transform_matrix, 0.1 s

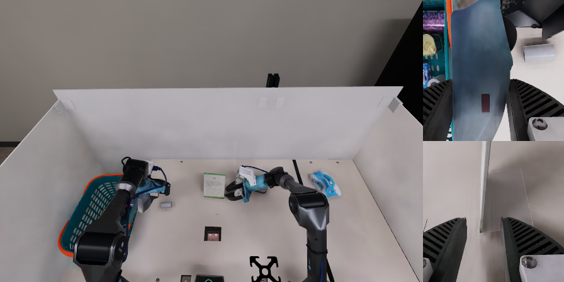R 415 -34 185, -1 85 -53, 97 -13 -22, 31. L 342 313 278, 19 16 -97, -5 -98 -17, 44. Camera -128 9 1074, 70 3 -71, 2 -100 -3
right matrix: 0.254 0.967 -0.008 0.415 0.514 -0.128 0.848 -0.034 0.819 -0.219 -0.529 0.185; gripper: 0.031
left matrix: 0.981 -0.050 0.190 0.342 -0.081 -0.984 0.157 0.313 0.179 -0.169 -0.969 0.278; gripper: 0.044

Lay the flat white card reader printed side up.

right matrix: 0.230 0.971 0.062 0.443 0.636 -0.198 0.746 -0.090 0.736 -0.132 -0.664 0.214; gripper: 0.071
left matrix: 0.977 0.014 0.213 0.323 0.011 -1.000 0.019 0.256 0.213 -0.017 -0.977 0.278; gripper: 0.000
